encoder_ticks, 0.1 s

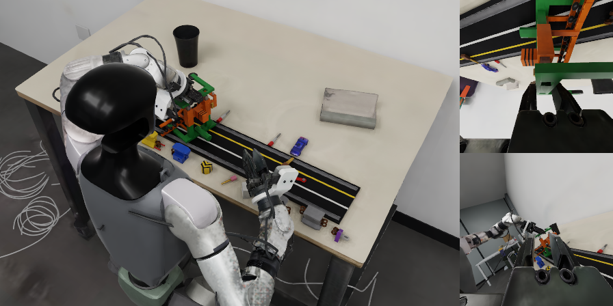R joints 13 -42 8 -19 76 -2 47, 240 -107 172, 55 75 37, 81 -37 -46, 22. L joints -83 67 -69 0 52 -49 -44, 363 134 135, 63 -15 -77, 22 97 -1, 22. Camera -354 -464 923, 56 39 -73, 57 -82 0
2192,1574,2141,1836,2916,2025,2586,22,1098,2807,1264,2050,2635,1493,1552,22

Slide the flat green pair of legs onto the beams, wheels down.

2192,1574,2141,1836,2916,2025,2586,22,1119,2804,1260,2039,2660,1512,1561,0
